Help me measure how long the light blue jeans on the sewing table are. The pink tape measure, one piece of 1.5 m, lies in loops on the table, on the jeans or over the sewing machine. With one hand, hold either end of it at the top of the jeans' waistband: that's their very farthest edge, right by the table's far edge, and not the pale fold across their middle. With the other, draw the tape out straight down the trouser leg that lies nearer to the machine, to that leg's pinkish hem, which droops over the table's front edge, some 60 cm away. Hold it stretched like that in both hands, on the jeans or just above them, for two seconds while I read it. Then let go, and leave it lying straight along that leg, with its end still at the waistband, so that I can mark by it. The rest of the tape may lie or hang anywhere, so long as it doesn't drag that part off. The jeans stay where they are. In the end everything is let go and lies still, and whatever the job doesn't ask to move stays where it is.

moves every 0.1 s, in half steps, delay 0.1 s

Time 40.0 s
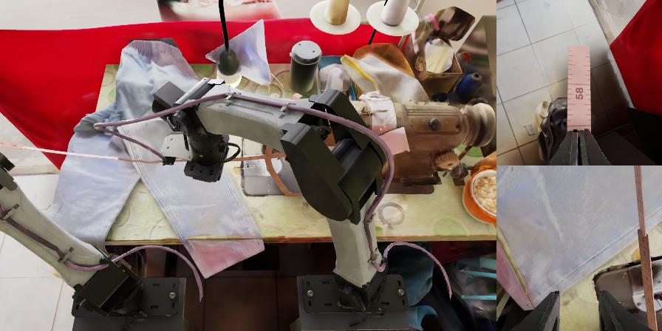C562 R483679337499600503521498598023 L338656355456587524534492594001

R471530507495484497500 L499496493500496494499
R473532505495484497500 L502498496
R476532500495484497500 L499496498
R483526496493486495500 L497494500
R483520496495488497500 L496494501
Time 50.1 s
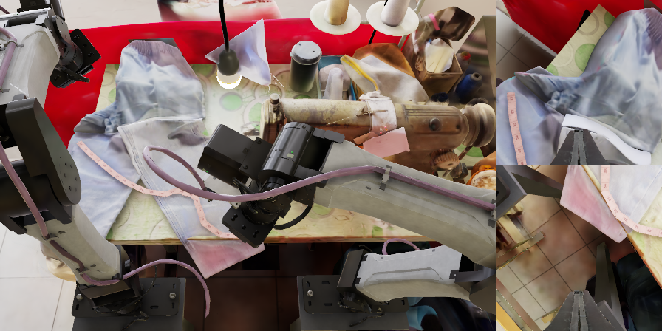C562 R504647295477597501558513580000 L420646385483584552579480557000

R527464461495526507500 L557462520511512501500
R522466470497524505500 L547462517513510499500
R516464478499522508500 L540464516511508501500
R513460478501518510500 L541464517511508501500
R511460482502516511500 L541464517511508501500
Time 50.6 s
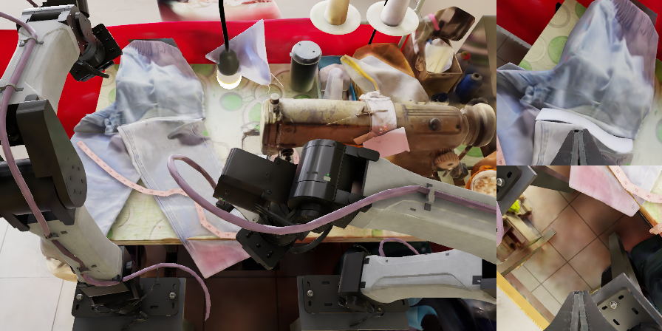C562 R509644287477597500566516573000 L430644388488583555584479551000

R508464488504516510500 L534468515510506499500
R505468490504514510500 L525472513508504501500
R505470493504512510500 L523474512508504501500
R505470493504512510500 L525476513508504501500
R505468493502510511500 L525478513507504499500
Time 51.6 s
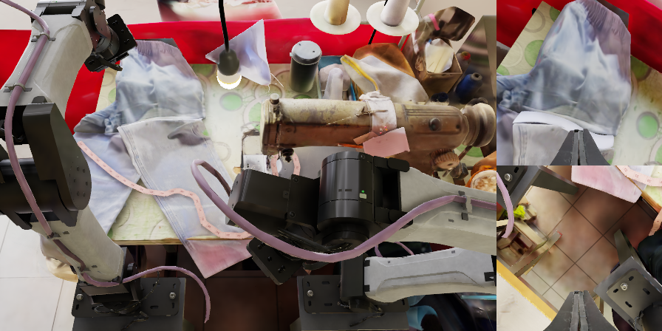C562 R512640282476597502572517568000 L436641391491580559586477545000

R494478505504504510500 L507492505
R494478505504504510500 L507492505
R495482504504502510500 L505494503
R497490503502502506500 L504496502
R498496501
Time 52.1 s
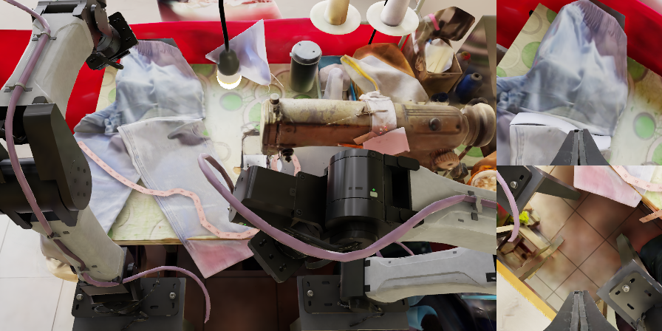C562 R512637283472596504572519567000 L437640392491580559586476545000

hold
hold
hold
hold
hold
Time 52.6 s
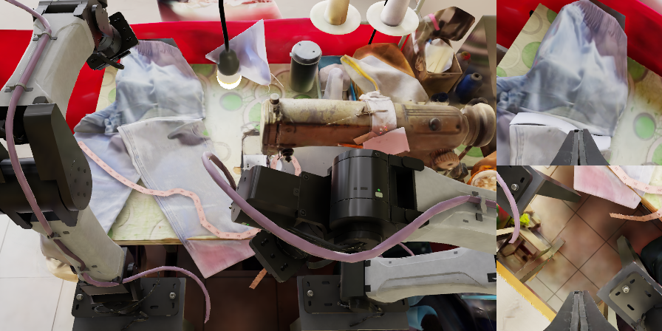C562 R512637283472596504572519566000 L437640392491580559586476545000

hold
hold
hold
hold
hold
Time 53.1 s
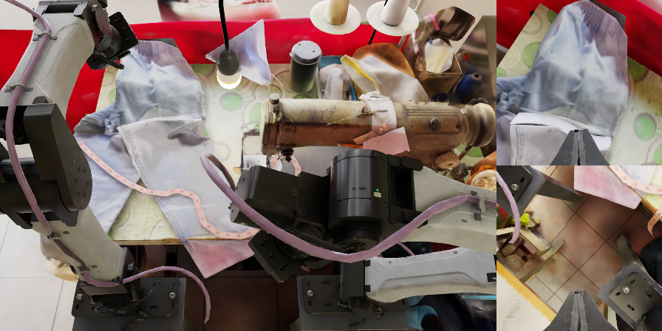C562 R512637283472596504572519566000 L437640392491580559586476545000

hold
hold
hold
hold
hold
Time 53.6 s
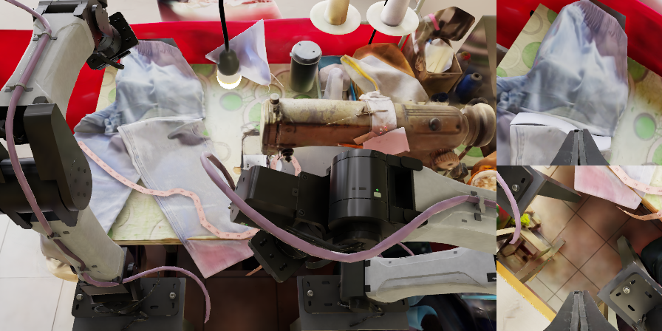C562 R511637283472596504572519566000 L437640392491580559586476545000

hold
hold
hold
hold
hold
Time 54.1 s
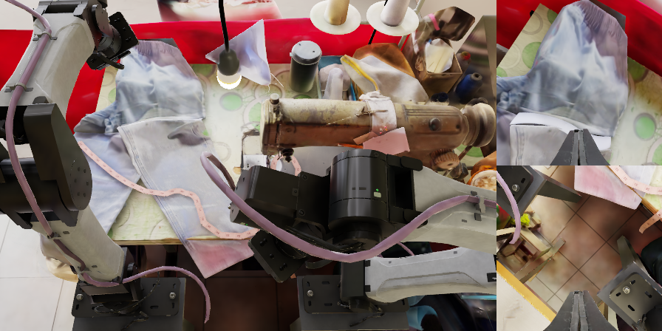C562 R511637283472596504572519566000 L437640392491580559586476545000

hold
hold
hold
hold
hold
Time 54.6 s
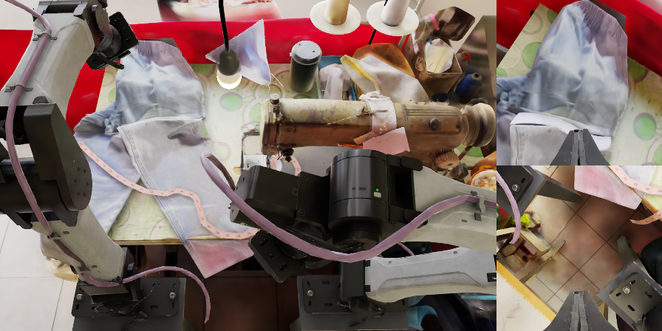C562 R511637283472596504572519566000 L437640392491580559586476545000

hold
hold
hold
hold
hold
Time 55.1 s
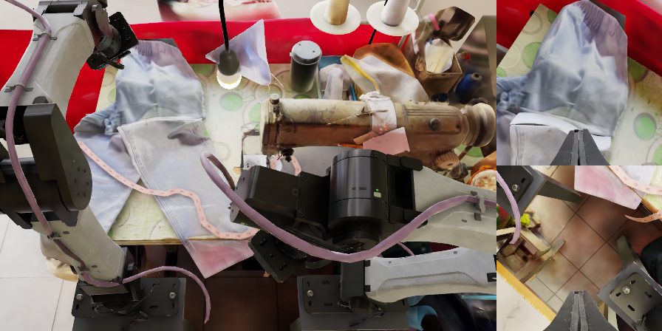C562 R511637283472596504572519566000 L437640392491580559586476545000

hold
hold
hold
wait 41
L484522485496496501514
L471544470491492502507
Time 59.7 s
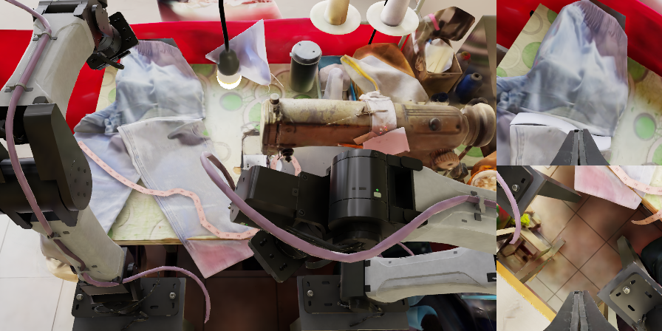C562 R511637283472596504572519566000 L437640392491580559586476545002

L460562458487490503500
L448570447486486505500
L440560446490484506500
L441550451492484507500
L442548452491484508507
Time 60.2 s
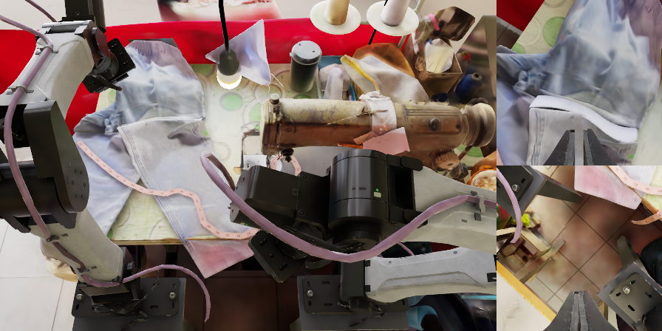C562 R511637283472596504572519566000 L431654383487586550583482553005

L442552452491484508507
L445556449489486509505
L444560445489486509505
L444558448489486509505
L444554448489486509500
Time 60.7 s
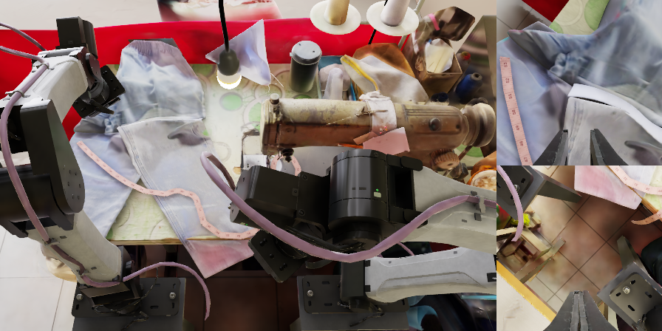C562 R511637283472596504572519566000 L422667375481589541578489561015

L444556451489486509505
L445564449487484509505
L451566453485486507500
L458578457485488507500
L463584463486490505500
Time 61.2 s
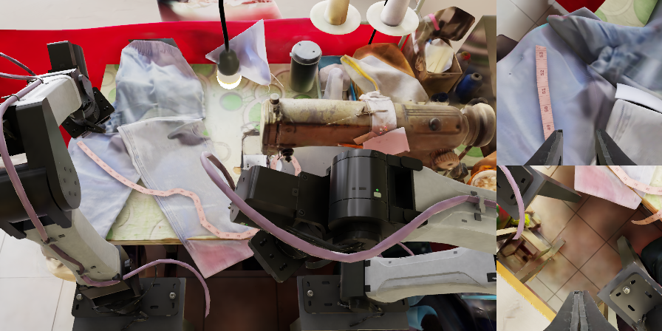C562 R511637283472596504572519566000 L414676368475590535573494568019

L468582464487492503500
L474558473490494504500
L479548479493494504500
L483544483495496504500
L484550479493496504500
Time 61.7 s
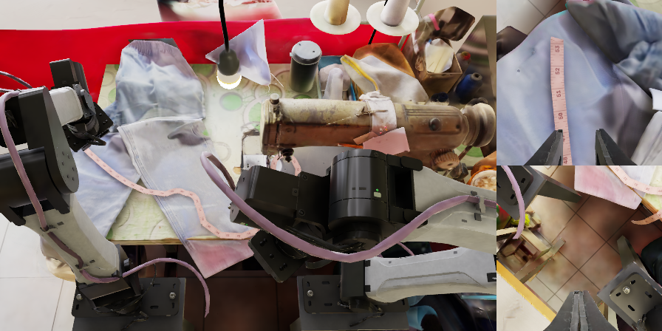C562 R511637283472596504572519566000 L411685367473591532571496570019

L485550473491496502500
L486544475491496502500
L486538475491496502500
L489538475490496501500
L488540474490496501500
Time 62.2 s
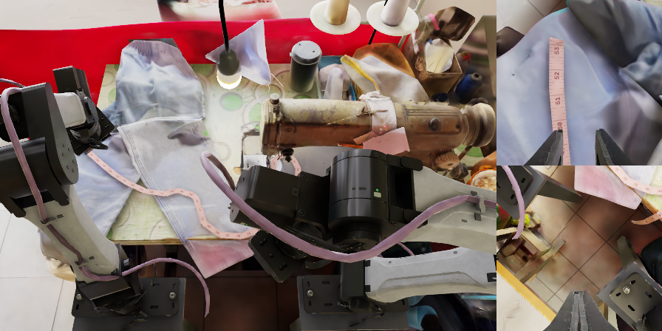C562 R511637283472596504572519566000 L410690367472591532571496571019

L488540471490496501500
L489534469490496501500
L492528470490496501500
L493524471490496501500
L493524471490496501500
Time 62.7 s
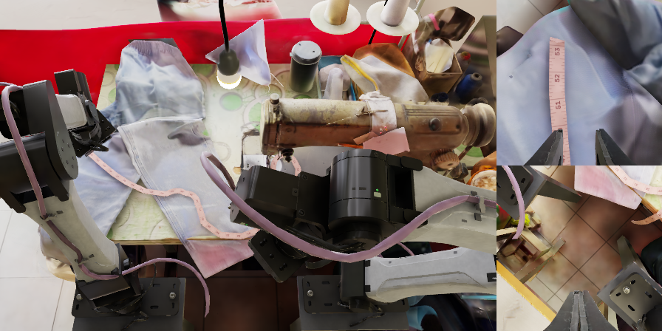C562 R511637283472596504572519566000 L410692367472591532570496571019

L492524470490496501500
L492524470490496501500
L495522473490496501500
L496514483493498501500
L498504491
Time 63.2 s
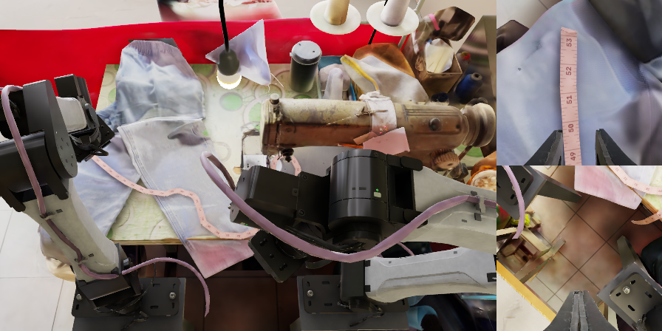C562 R511637283472596504572519566000 L409695364471592528569499572019

L500500494
L502500496
L502502496
hold
hold
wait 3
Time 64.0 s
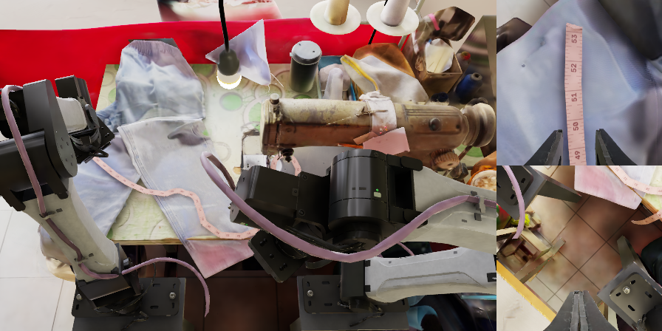C562 R511637283472596504572519566000 L409695363471592527569500572019

hold
L496512498503500497500
L492522497505498496500
L490528498506498495500
L491526505508500493500
L495518512510502494500
L499514517512502495500
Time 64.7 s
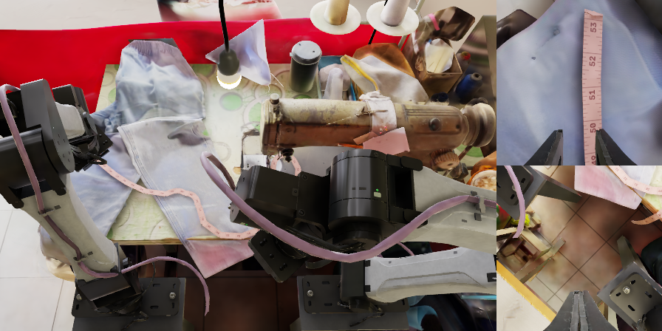C562 R511637283472596504572519566000 L407700360472593526567500574019

L500514518510502496500
L502516517509502498500
L500516516506502498500
L502512514506502498500
L502506514506502498500
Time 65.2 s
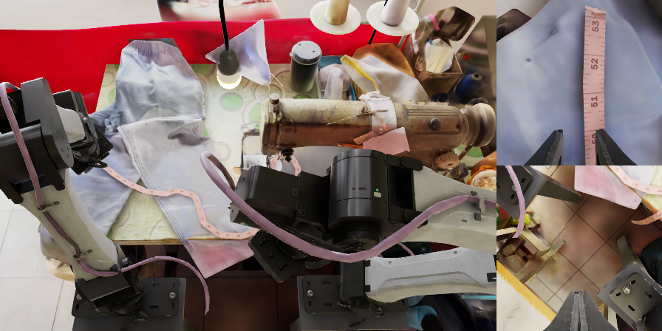C562 R511637283472596504572519566000 L406703361473592527568498574019

L502500514507502499500
L502500514506502498500
L502500511506502498500
L501500510
L501500507
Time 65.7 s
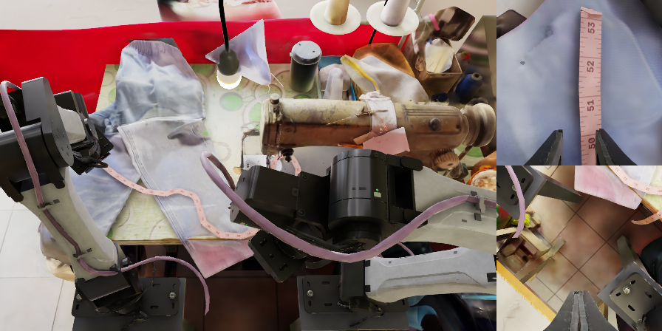C562 R511637283472596504572519566000 L407703362474592529568496573019

L501500504
hold
hold
L500506500
L500512500
L500516500
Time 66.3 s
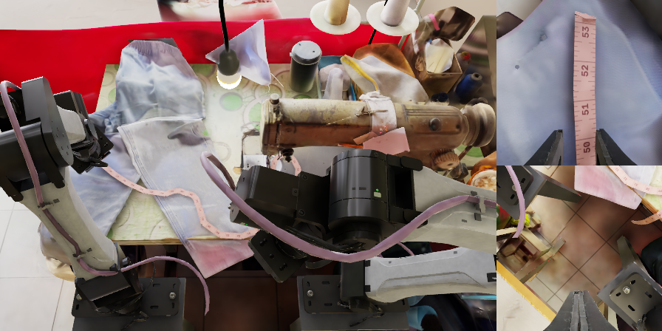C562 R511637283472596504572519566000 L407703362474592530568495573019

L499518498
L500516500
L500520497
L500500500500500500500
L500500500500500500500
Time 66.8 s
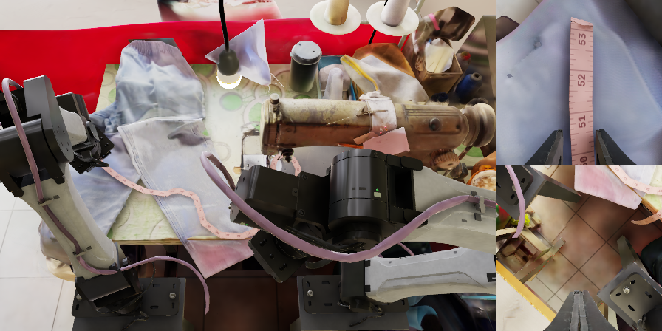C562 R511637283472596504572519566000 L406705364473591532568494573019

hold
L502500496
L502500496499500498490
L500504497499500498490
L500504497499500498494
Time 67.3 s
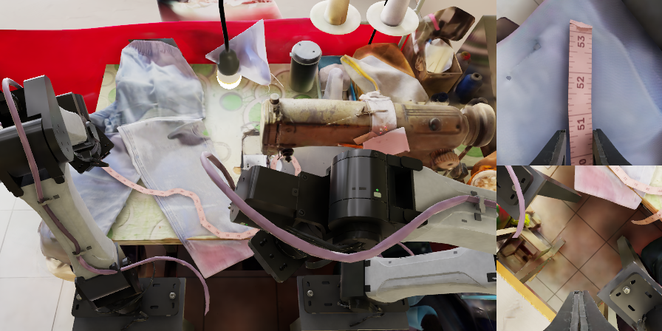C562 R511637283472596504572519566000 L406705364473591532568494573010

L500504497
L500502497
L500504497
L497512500
L496514501
L497514500
L502514496
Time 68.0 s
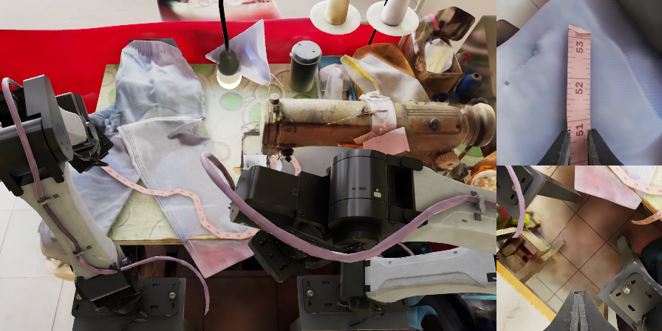C562 R511637283472596504572519566000 L405705365473590534568493573010

L502512496
L502516496
L502516496
L502516496
L502516496
L502516496
L502516496
L502516496
L502516496
L502516496
L502516496
L502514496496500498490
L502514496496500498490
L502516490494500500500
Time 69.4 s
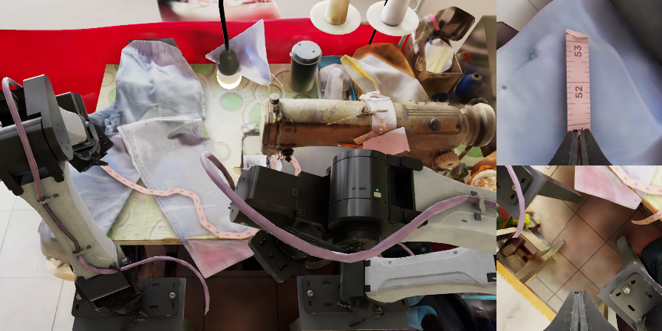C562 R511637283472596504572519566000 L405705366473590534568493573001

L502514490494500500500
L502514490494500500500
L502514490494500500499
L502516490494500500499
L502516490494500500499
L502516490494500500499
L500500500500500500499
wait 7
L506478492493500501499
L512456487486498499499
L524444476480498499499
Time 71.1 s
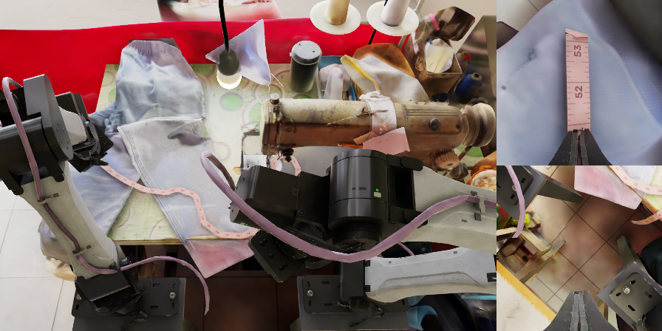C562 R511637283472596504572519566000 L405705365474591532568494573001

L532432467479496500499
L550442454484498500499
L565462438486498496499
L575480424488496495499
L576490420488496495499
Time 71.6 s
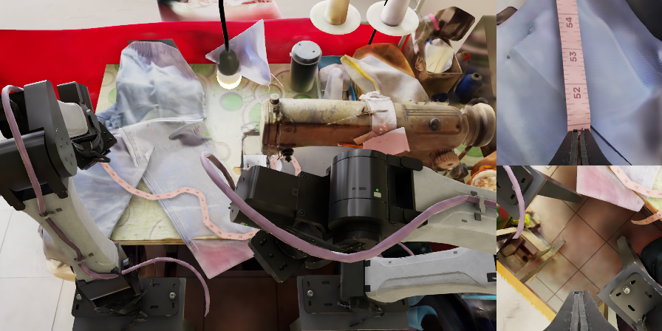C562 R511637283472596504572519566000 L414698358476594524569499572001

L552488447493494498499
L547484454497494500499
L549484452500494500499
L543484458
L546484455500494500499
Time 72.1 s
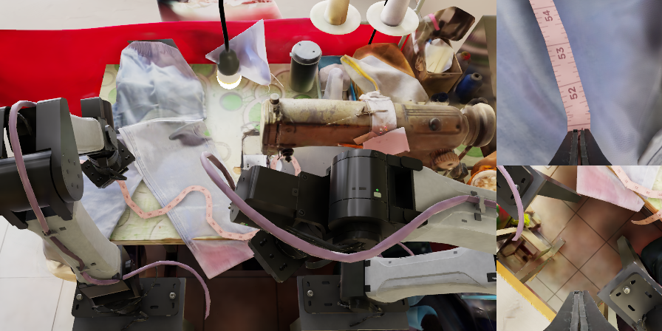C562 R511637283472596504572519566000 L426699346480596519570500572001

L548486455500492500499
L541488459498494501499
L543492455498494501499
L542494453498492501499
L545502448500494503499
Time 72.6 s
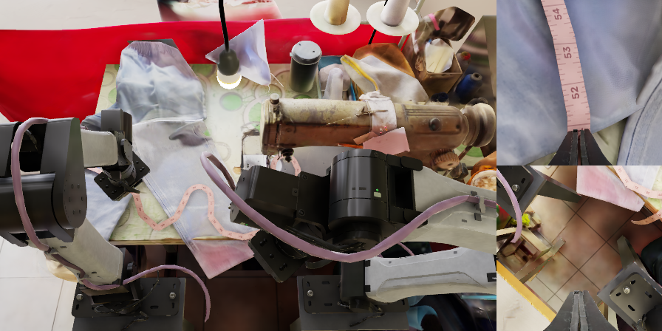C562 R511637283472596504572519566000 L435699338482597517569500572001

L544508453500494503499
L532514461503492503499
L528516471504492505499
L523514480507492505499
L521514484508492506499
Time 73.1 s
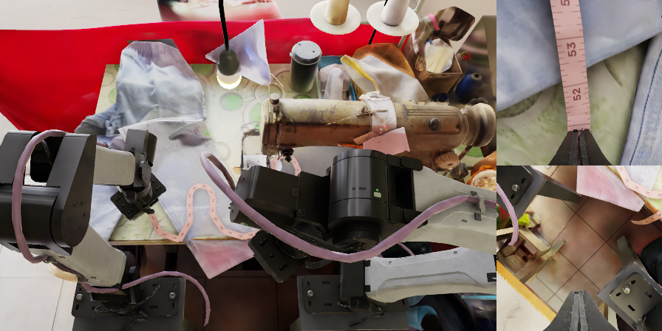C562 R511637283472596504572519566000 L443703330483597515570502572001

L509508492507492505499
L502502496505492506499
L496496501505494506514
L496496501504494505508
L496496498502496506505
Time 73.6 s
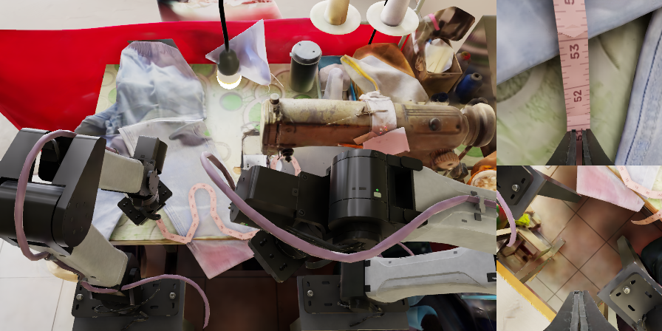C562 R511637283472596504572519566000 L446705329482597517568500573011

L495496497501498504500
L496496495
L496496495
L497496500
L498496501501500502510
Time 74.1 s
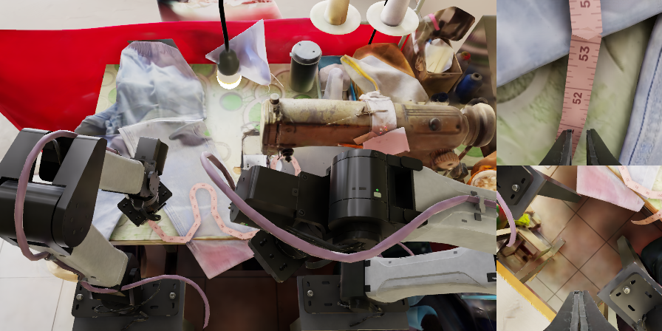C562 R511637283472596504572519566000 L445705328480597517567501574008

L500496500501500502510
L500498500500500500506
hold
hold
hold
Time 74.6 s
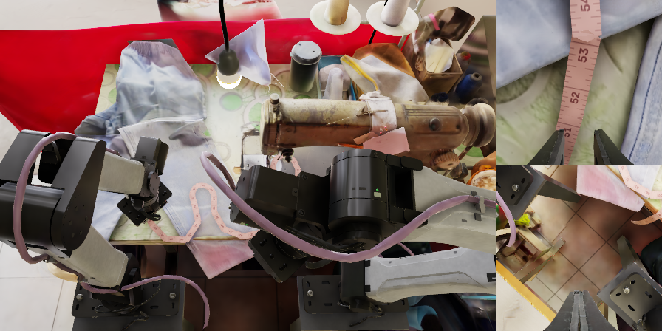C562 R511637283472596504572519566000 L445704328480596518567501574017

L495480504
L489460509
L477444525
L466438540501502502500
L451458548501504504500
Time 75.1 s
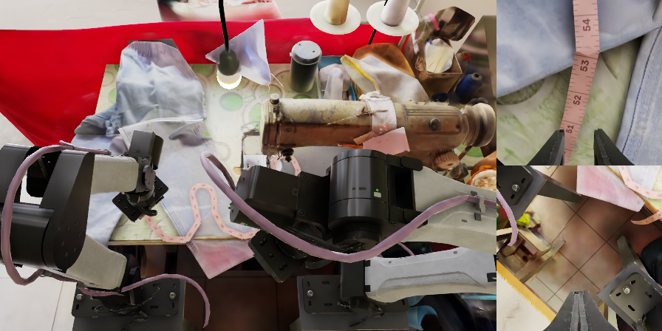C562 R511637283472596504572519566000 L442697332479596519566499575017

L444478549501506507500
L447492546501506507500
L445498556502508509500
L443498566507508508500
L441496572511508509500
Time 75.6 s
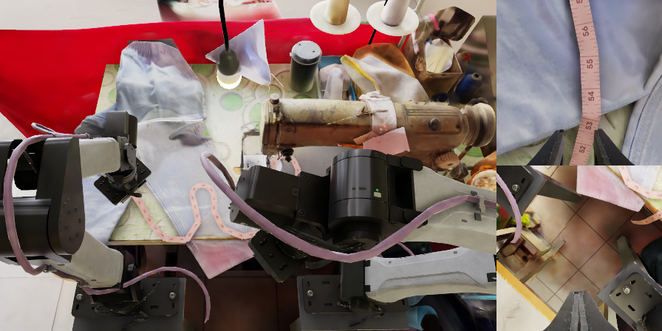C562 R511637283472596504572519566000 L431695339476595518565502576017

L456494559511508506500
L464494553509508508500
L467494547508506506500
L467496547508504506500
L467496545508504506500
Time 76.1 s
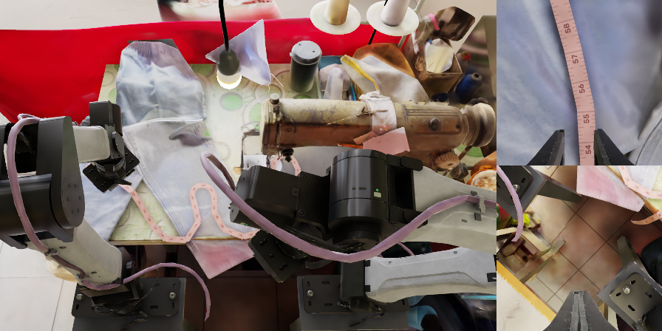C562 R511637283472596504572519566000 L425695346473594522567502575017

L472496541507504505500
L475496538507502505500
L475496535507502505500
L476498534508502503500
L475498532507502505500
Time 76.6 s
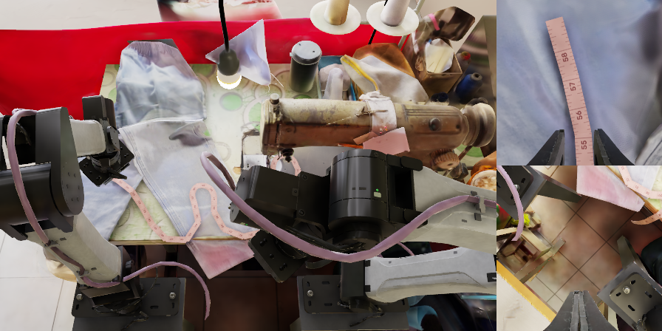C562 R511637283472596504572519566000 L421695349472593523567502574017

L478498532507502505500
L484496530505502503500
L485496526507502502500
L487496522507502502500
L489498520
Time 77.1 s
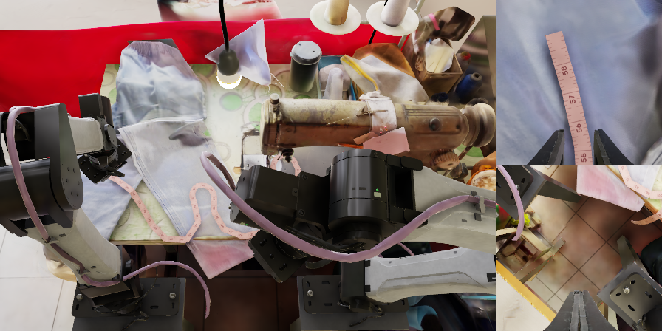C562 R511637283472596504572519566000 L420695351471593524567502574017

L490498519
L492500518
L493500517
L496500514
L498498510
